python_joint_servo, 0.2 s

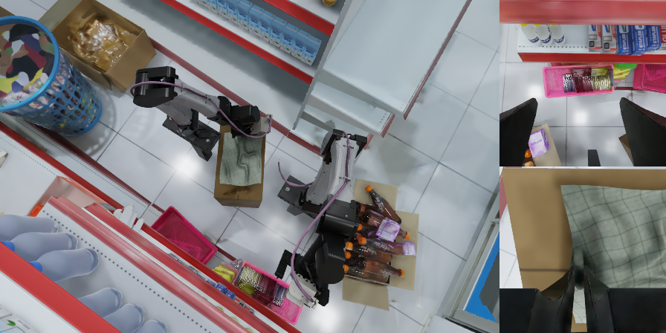R joints 121 73 22 -13 1 2, -109 -82 413, -20 39 -90, 88 48 1, 9. L joints 17 57 76 -52 13 10, 271 317 746, 85 1 -53, 0 -100 -2, 87. Camera 215 142 1619, -18 -11 -98, -53 85 0
right.servo_j([2.114, 1.269, 0.378, -0.224, 0.025, 0.031])
right.gripper.move(0.009)
left.servo_j([0.291, 0.998, 1.323, -0.900, 0.233, 0.171])
left.gripper.move(0.087)

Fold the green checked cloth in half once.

right.servo_j([2.100, 1.263, 0.386, -0.235, 0.007, 0.025])
right.gripper.move(0.000)
